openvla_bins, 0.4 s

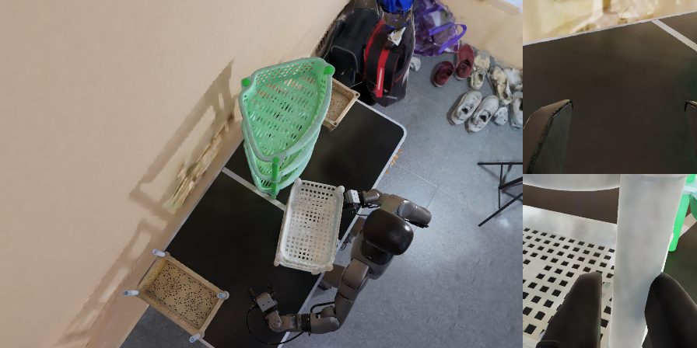R 273 124 1560, -97 22 11, -18 -94 28, 19. L -20 399 1453, -47 -78 41, 87 -47 11, 54. Camera 1669, 0 -28 -96

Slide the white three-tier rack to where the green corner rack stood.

88 144 124 128 125 117 0 127 165 116 124 123 100 173
